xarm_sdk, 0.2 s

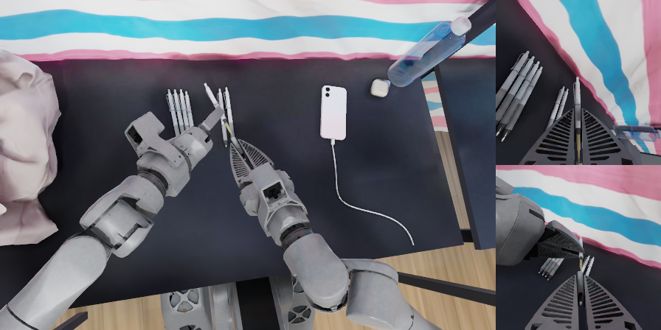R 428 26 99, 80 23 -56, 37 -92 14, 10. L 510 64 95, 66 -54 -52, 21 -54 82, 9. Base. Camera 259 126 779, 18 -17 -97, -13 -98 14
right.set_servo_cartesian([427.7, 25.6, 99.0, 166.0, -54.9, 33.3])
right.set_gripper_position(70)
left.set_servo_cartesian([510.2, 63.6, 94.8, 122.7, -13.8, 41.8])
left.set_gripper_position(67)
base.move(0.0, 0.0, 0.0)

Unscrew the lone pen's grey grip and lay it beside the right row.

right.set_servo_cartesian([410.4, 13.0, 96.8, 167.7, -54.6, 32.0])
right.set_gripper_position(0)
left.set_gripper_position(0)
base.move(-0.2, -0.1, 0.0)
